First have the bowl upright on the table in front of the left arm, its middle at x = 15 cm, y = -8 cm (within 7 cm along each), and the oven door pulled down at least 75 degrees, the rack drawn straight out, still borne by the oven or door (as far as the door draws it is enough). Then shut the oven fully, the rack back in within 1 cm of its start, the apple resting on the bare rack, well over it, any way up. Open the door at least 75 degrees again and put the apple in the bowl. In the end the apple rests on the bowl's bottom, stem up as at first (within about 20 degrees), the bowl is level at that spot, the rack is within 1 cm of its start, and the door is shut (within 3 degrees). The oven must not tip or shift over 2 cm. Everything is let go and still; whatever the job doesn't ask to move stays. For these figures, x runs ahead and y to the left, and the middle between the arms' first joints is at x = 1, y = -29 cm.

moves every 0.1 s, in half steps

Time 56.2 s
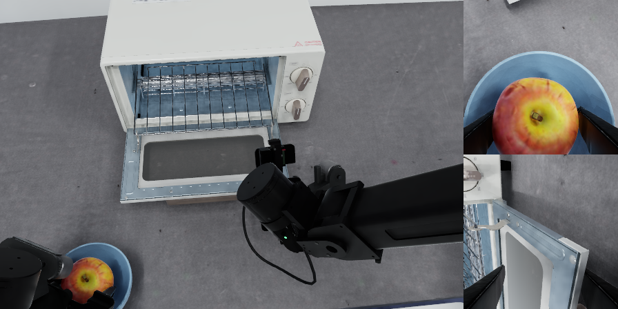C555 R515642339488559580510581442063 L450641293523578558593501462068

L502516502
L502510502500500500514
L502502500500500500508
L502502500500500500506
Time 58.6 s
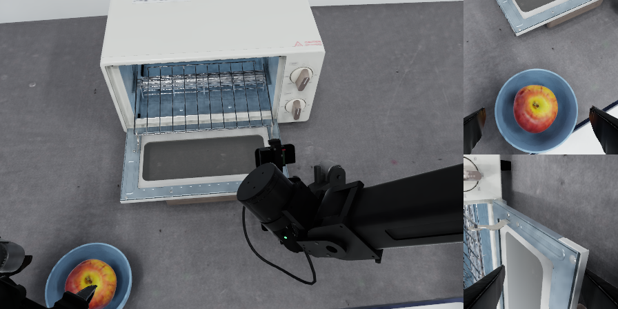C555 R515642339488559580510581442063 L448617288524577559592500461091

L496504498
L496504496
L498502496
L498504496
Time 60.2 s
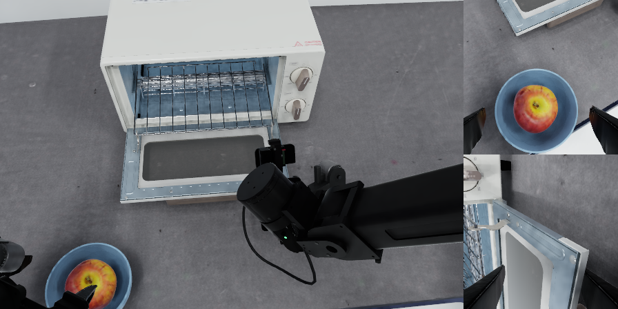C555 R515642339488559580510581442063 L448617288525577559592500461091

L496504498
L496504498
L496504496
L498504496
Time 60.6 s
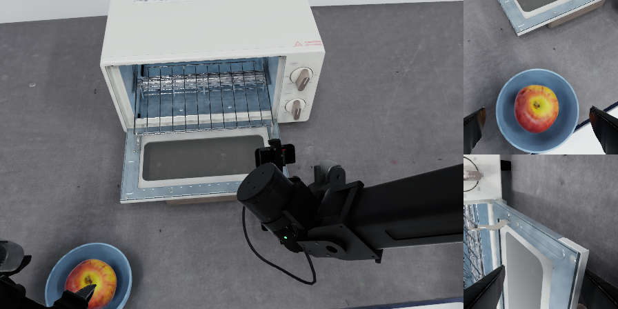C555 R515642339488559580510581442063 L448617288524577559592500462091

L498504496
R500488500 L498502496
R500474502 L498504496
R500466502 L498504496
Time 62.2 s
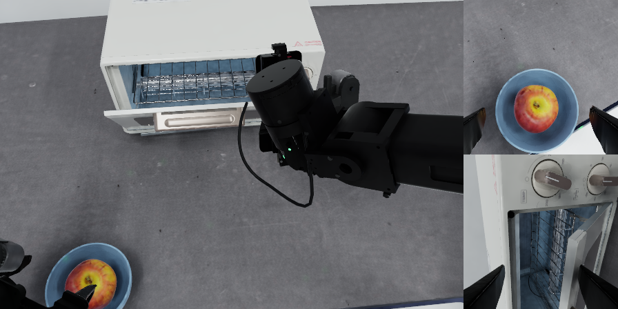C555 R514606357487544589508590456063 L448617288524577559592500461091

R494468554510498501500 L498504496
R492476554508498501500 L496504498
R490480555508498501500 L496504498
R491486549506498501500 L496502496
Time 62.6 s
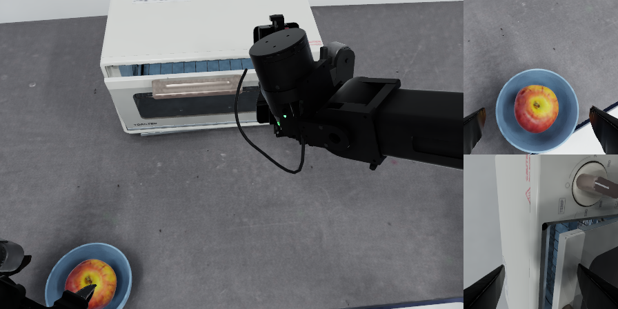C555 R513602366487540591507591460063 L448617288524577559592500462091

R491490543 L498504496
R501490508502496500529 L498504496
R511492475502496500529 L498504496
R520492444502498500517 L496504496
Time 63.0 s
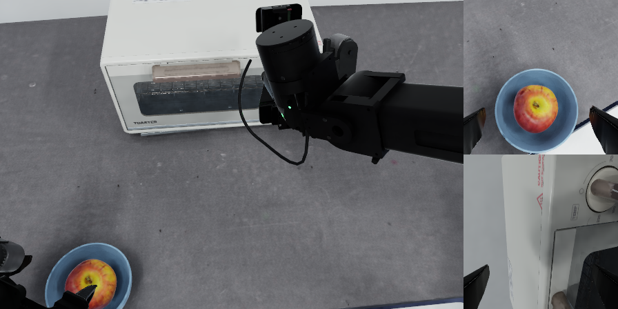C555 R514600367486539591507592462090 L448617288524577559592500461091

R527492430 L496504496
R534492427 L496502496
R536494427 L498504496
R526498444 L498504496
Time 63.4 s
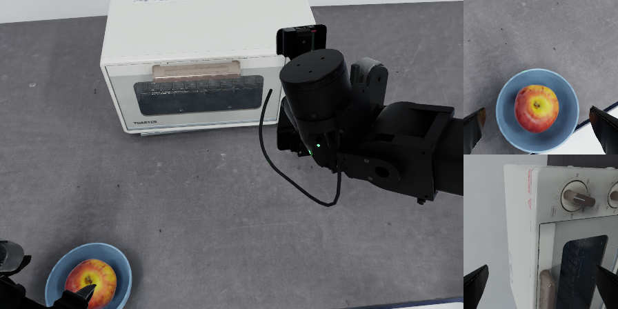C555 R519598354485538591507593463091 L448617288524577559593500462091

R520500462 L498504496
R510502481 L498504496
R505504492 L498504496
L496504498
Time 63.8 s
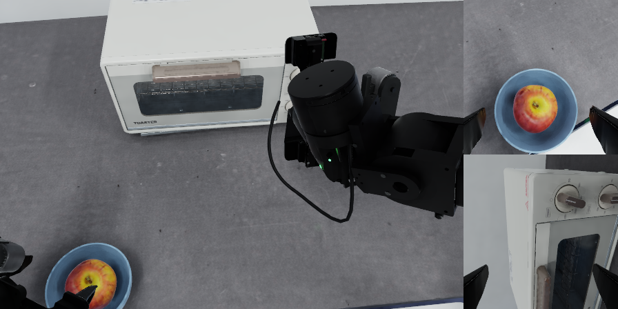C555 R521597349485538591507593463091 L448617288525577559592500461091

L496504498
L496504496
L498502496
L498504496
L498504496
L498504496
L498504496
L498504496
L498504496
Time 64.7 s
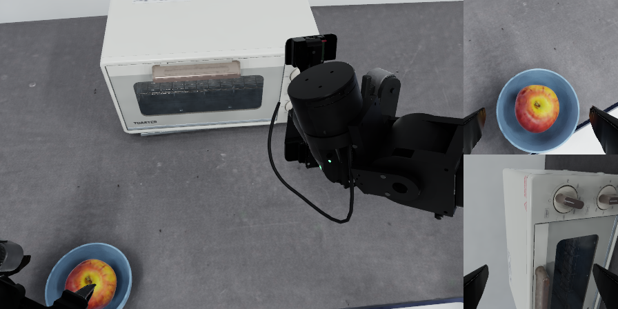C555 R522598349486538591507592463091 L448617288524577559593500462091

L498504496
L498502496
L500502496
L500504496
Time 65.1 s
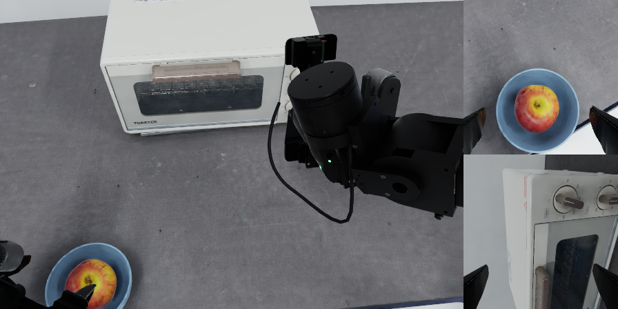C555 R522598349486538591507592463091 L448617288524577559593500462091

L498502496
L496502498
L496504498
L496504496
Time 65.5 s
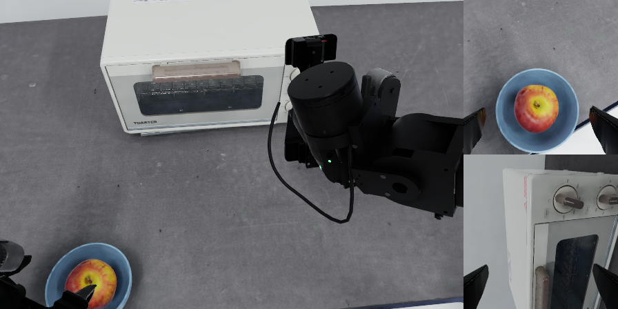C555 R522598349486538591507592463091 L448617288524577559592500462091

L498502496
L498502496
L498502496
L496502498
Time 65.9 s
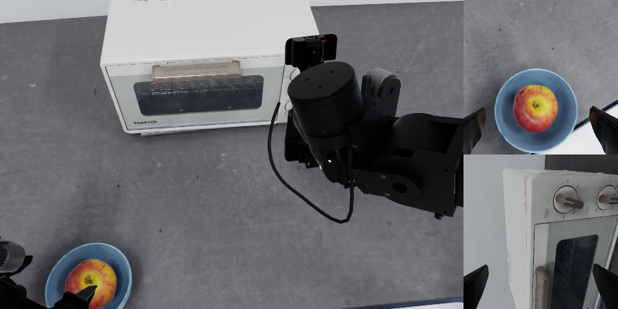C555 R522598349486538591507592463091 L448617288524577559592500461091

L496502498
L496504496
L498502496
L498502496
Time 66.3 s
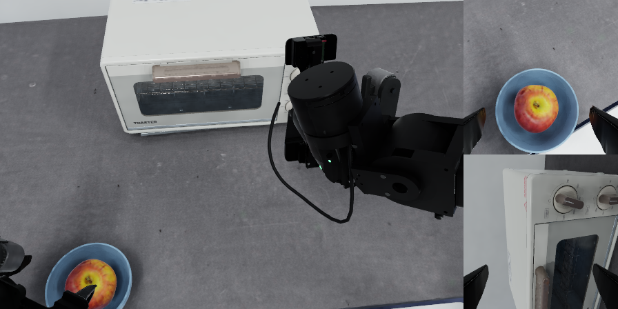C555 R522598349486538591507592463091 L448617288524577559592500462091

L498502496
L496504496
L496504498
L496502498
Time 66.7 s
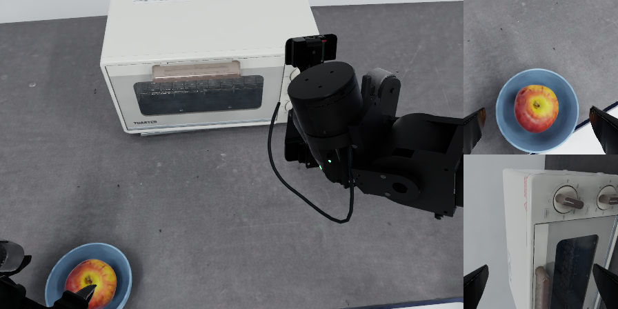C555 R522598349486538591507592463091 L448617288524577559592500462091

L498502496
L498502496
L498504496
L496504496
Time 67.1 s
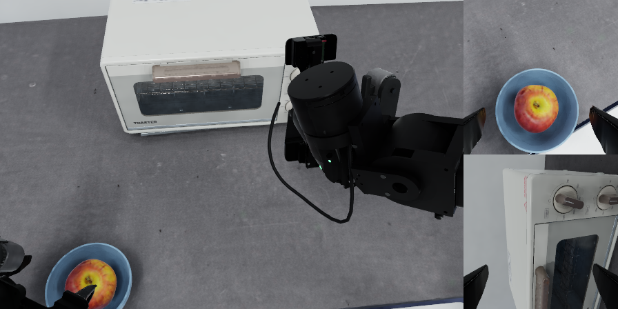C555 R522598349486538591507592463091 L448617288524577559592500462091

L498502496
L498502496
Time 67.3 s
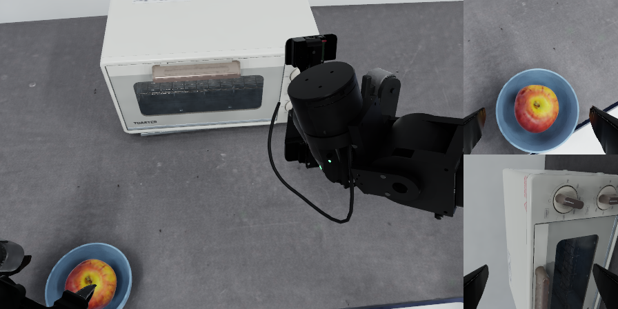C555 R522598349486538591507592463091 L448617288524577559592500462091

done
